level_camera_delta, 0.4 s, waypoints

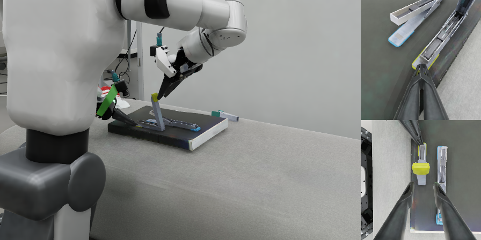R -46 300 1174, -46 80 39, 57 -6 82, 26. L -128 400 1229, 85 52 1, 1 0 -100, 0. Camera 424, 0 30 95, 100 0 0

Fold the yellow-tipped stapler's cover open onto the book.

R465492525483502473482 L497503500500499502501
